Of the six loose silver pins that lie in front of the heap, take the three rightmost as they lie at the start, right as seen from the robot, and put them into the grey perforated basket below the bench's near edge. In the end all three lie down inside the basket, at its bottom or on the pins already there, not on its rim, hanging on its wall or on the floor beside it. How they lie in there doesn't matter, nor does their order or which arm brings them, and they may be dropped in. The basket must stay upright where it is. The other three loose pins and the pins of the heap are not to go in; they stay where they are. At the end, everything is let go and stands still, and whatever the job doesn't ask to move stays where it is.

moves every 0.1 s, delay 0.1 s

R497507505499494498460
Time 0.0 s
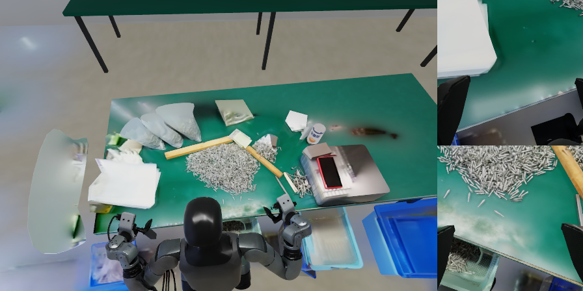C558 R557745329460561569589506546082e565739266 L421745316521557580597496477081e428744254

R494514510497489495460
R490524517495481492460
R488530521494477489473
R487535522493474488486e517482517
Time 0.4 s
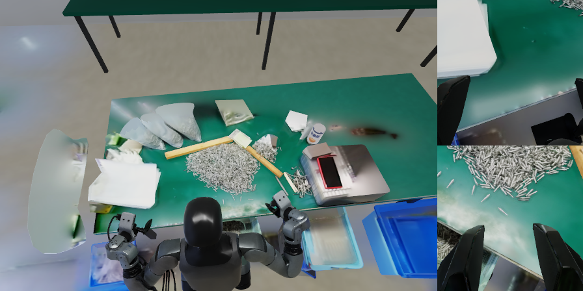C558 R554751334453567557578502563026e567737270 L421745316521557580597496477081e428744254

R487537521493474488500e517480522
R486538520493473490500
R486538520493474491500
R490538516493475489500
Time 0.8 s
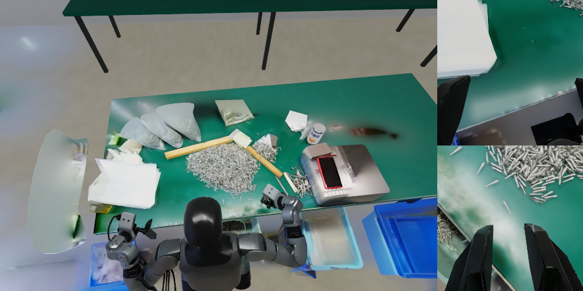C558 R549764342448578535554498584023e571733279 L421745316521557580597496477081e428744254

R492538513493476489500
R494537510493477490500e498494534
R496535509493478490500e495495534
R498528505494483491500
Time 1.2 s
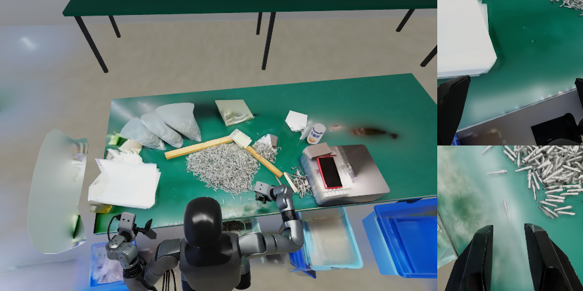C558 R546776346451586514527500596023e570732292 L421745316521557580597496477081e428744254

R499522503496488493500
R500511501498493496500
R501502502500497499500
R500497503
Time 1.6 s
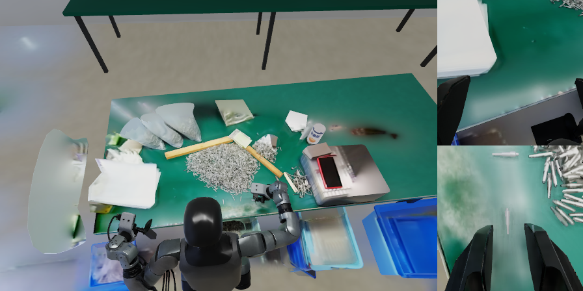C558 R546783346455589505517503598023e568732297 L421745316521557580597496477081e428744254

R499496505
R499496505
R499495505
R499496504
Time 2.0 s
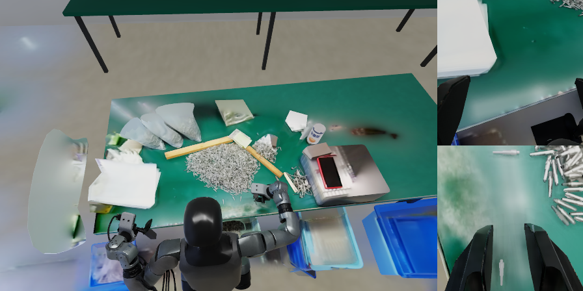C558 R546783347455589506517503599023e568732297 L421745316521557580597496477081e428744254

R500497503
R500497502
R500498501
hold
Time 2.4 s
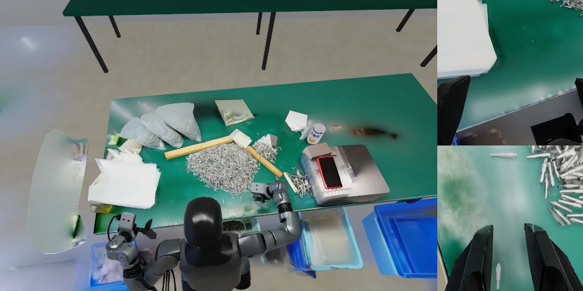C558 R546782347454589506517501599023e568732298 L421745316521557580597496477081e428744254

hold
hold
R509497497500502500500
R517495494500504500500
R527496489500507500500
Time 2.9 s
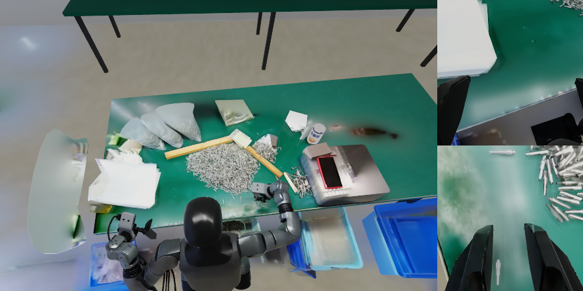C558 R549781346455589507519501598023e569731296 L421745316521557580597496477081e428744254

R534499487500509500500
R530501489501508501500
R524502493502506501500e505490494
R513501497501503501500e504492498
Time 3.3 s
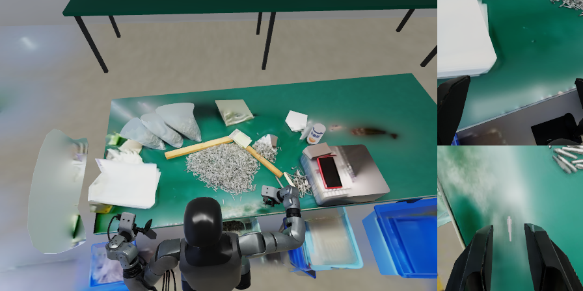C558 R558781342456589511527502596023e571729292 L421745316521557580597496477081e428744254

R506502498
R500503498
R500502498
R499502498
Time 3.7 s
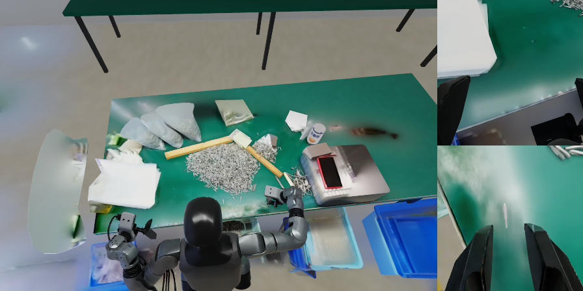C558 R561781342456589512528501596023e572727292 L421745316521557580597496477081e428744254

R499502498
R500502498
R500502498
hold
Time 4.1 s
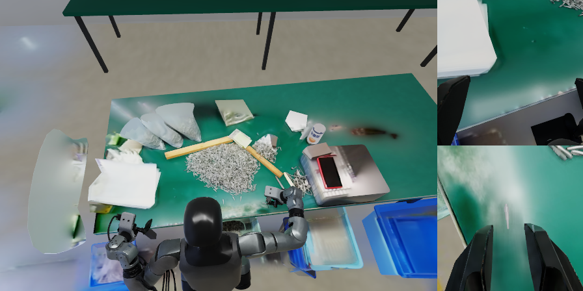C558 R561782342456589512529502596023e572727292 L421745316521557580597496477081e428744254

hold
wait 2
R497505501
R494510503
R493515503
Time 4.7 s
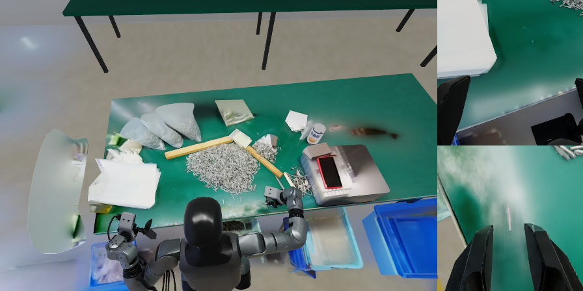C558 R559783342455588512529502596023e571729292 L421745316521557580597496477081e428744254

R495517503
R497517502
R499515501
R501512500
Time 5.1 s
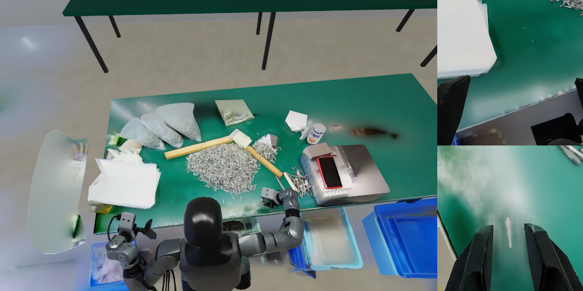C558 R557788343455588512529502596023e570731293 L421745316521557580597496477081e428744254

R502509500
R501505501
R501504500
R500503499
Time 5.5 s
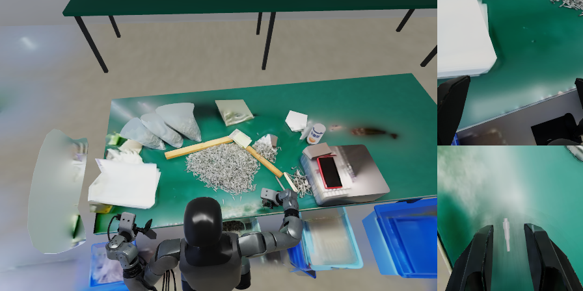C558 R557790343455588512529501596023e569733294 L421745316521557580597496477081e428744254

R500503499
R500503498
R500503498
R500503498
